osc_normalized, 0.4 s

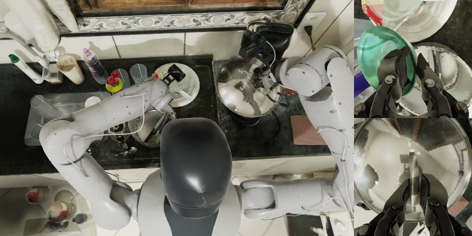R 370 -237 457, 45 22 -87, 57 -82 9, 13. L 453 68 206, 44 -9 -89, -66 -70 -26, 9. Camera 1 28 1105, 35 -1 -94, -4 -100 -1

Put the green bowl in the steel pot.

[0.000, 0.000, 0.000, 0.000, 0.000, 0.000, 1.00, -0.272, 0.179, -0.001, 0.057, -0.093, 0.055, 1.00]
